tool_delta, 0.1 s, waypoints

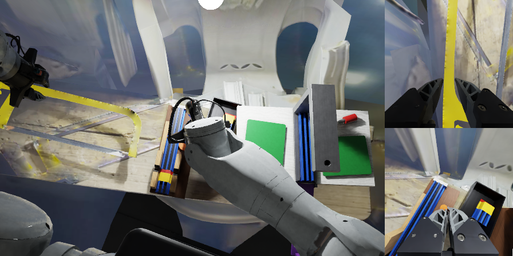R 6 942 283, -11 90 43, 97 0 25, 0. L -391 938 386, 17 99 1, -22 5 -97, 25. Camera 992, 0 96 29, 100 0 0

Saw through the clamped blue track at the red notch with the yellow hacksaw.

R500500501500500500500 L530513464505501508475
